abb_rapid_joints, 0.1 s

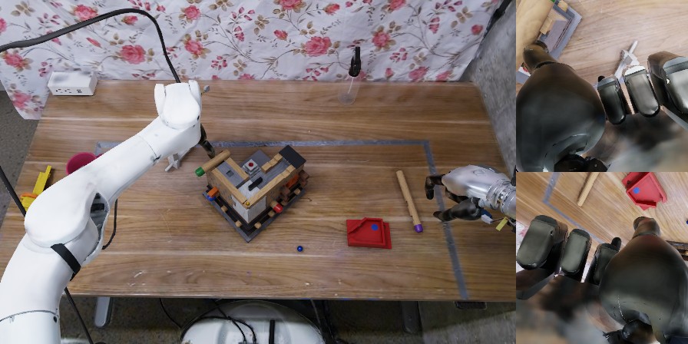R joints -76 -66 37 -110 -9 18 56, 468 -383 272, -3 26 -97, -99 -11 0, 30, tips 1 -151 239, 2 -190 240, 9 -150 145, 31 -152 139, 49 -153 126. L joints -26 22 91 -61 3 54 -56, 665 155 158, -40 -21 -89, 67 60 -44, 87, tips -44 123 228, -45 226 226, -17 159 128, 3 163 122, 21 171 111. Camera 109 -12 1041, 49 1 -87, 2 -100 0
T_ROB_R: MoveAbsJ [-76.2,-65.6,37.3,-110.0,-8.9,18.4,56.3], vmax, fine, tool0;
T_ROB_R: g_MoveTo 30.1;
T_ROB_R: Set_thumb [0.6,-151.1,239.1];
T_ROB_R: Set_index [1.9,-190.2,239.7];
T_ROB_R: Set_middle [9.0,-149.7,144.8];
T_ROB_R: Set_ring [30.6,-152.3,138.6];
T_ROB_R: Set_little [49.4,-152.5,125.9];
T_ROB_L: MoveAbsJ [-26.1,21.7,90.6,-61.5,3.3,54.1,-55.8], vmax, fine, tool0;
T_ROB_L: g_MoveTo 86.9;
T_ROB_L: Set_thumb [-44.0,123.5,228.5];
T_ROB_L: Set_index [-45.3,225.8,225.5];
T_ROB_L: Set_middle [-17.0,158.7,127.9];
T_ROB_L: Set_ring [3.1,162.6,122.2];
T_ROB_L: Set_little [20.6,170.9,110.8];

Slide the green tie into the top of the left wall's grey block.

T_ROB_R: g_MoveTo 32.2;
T_ROB_R: Set_thumb [0.6,-151.2,239.0];
T_ROB_R: Set_index [2.0,-189.8,239.6];
T_ROB_R: Set_middle [9.1,-149.6,145.0];
T_ROB_L: MoveAbsJ [-26.2,22.1,90.8,-63.3,3.4,55.4,-56.0], vmax, fine, tool0;
T_ROB_L: g_MoveTo 89.6;
T_ROB_L: Set_thumb [-44.0,123.7,228.5];
T_ROB_L: Set_index [-45.2,225.5,225.6];
